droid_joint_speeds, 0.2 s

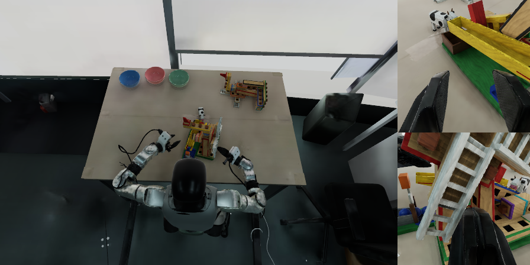R joints -10 -48 18 6 49 -16 47, 296 -121 105, 55 83 0, 83 -55 -1, 0. L joints -29 66 -28 -12 -59 18 -15, 338 102 113, 66 -68 -33, -72 -70 0, 41. Camera -180 -18 1139, 48 0 -88, 4 -100 2

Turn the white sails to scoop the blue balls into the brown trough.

[0.00, 0.00, 0.00, 0.00, 0.00, 0.00, 0.00, 1.00, 0.06, -0.22, 0.01, -1.12, -0.44, 0.50, 1.69, 0.48]
